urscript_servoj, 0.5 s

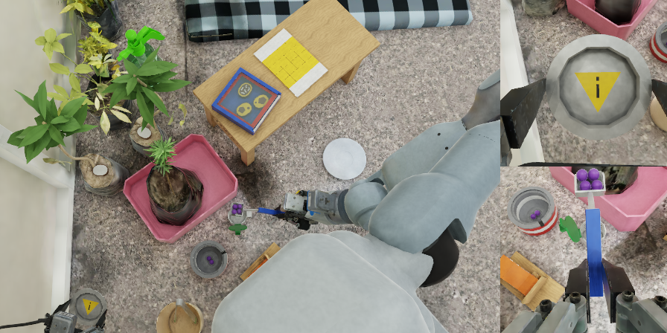R joints -27 10 -81 129 48 -5 28, 204 -162 202, 44 41 -80, 68 -74 0, 12. L joints 43 9 39 -111 -51 -5 22, 316 315 272, 37 -53 -77, -82 -57 -1, 85. Camera 96 18 1436, 19 -16 -97, -65 -76 0
servoj([-0.4682, 0.1778, -1.4187, 2.2596, 0.8352, -0.0792, 0.4961]) # right
rq_move(225) # right
servoj([0.7579, 0.1547, 0.6752, -1.9407, -0.8982, -0.0791, 0.3761]) # left
rq_move(40) # left

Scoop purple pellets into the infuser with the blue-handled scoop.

servoj([-0.7462, 0.3820, -1.3237, 2.1089, 0.8681, 0.0781, 0.7577]) # right
rq_move(255) # right
rq_move(66) # left
